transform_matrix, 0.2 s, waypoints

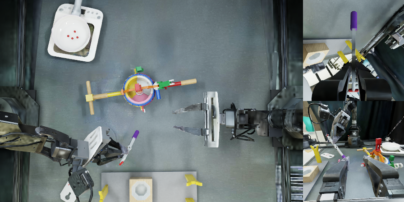R -6 -63 145, -1 99 13, 100 1 -1, 30. L -93 79 153, -23 -81 -54, 58 -57 59, 5. Camera 0 7 849, 7 0 -100, 0 -100 0
right matrix: 0.007 1.000 -0.006 -0.006 -0.133 0.006 0.991 -0.063 0.991 -0.007 0.133 0.145; gripper: 0.030
left matrix: 0.784 0.575 -0.233 -0.093 0.176 -0.565 -0.806 0.079 -0.595 0.591 -0.544 0.153; gripper: 0.005

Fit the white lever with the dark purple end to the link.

right matrix: 0.006 1.000 -0.007 -0.006 -0.131 0.008 0.991 -0.063 0.991 -0.005 0.131 0.145
left matrix: 0.523 0.794 -0.310 -0.084 0.066 -0.400 -0.914 0.051 -0.850 0.458 -0.262 0.172; gripper: 0.000
